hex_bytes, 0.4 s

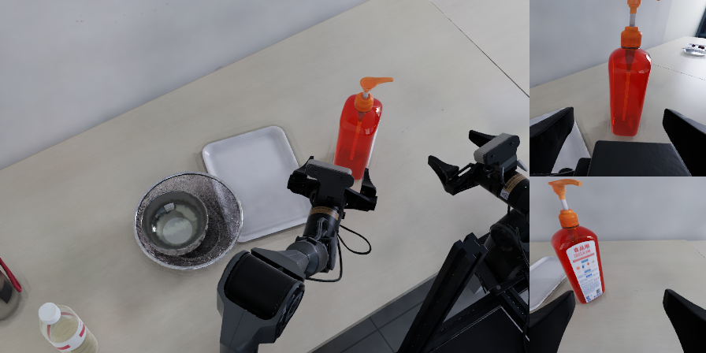R 352 1013 661, -56 28 78, 82 4 57, 100. L 129 1023 624, 26 27 93, 96 1 -27, 100. Camera 1194, -1 86 51, 100 1 0

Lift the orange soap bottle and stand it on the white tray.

80080080080080080000080F8528847D281880E000
